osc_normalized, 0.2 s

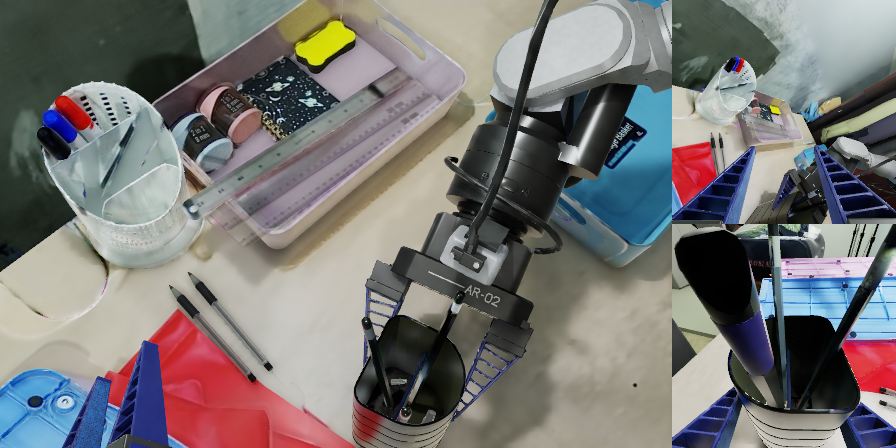R 256 -76 88, -13 94 -32, 99 13 0, 78. L 398 67 263, 54 -82 -18, -45 -46 76, 61. Camera 211 104 724, 26 -38 -89, -83 -56 0

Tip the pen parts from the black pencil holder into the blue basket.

[-0.006, 0.001, -0.002, -0.003, -0.003, 0.005, 0.28, 0.000, 0.000, 0.000, 0.000, 0.000, 0.000, -0.17]
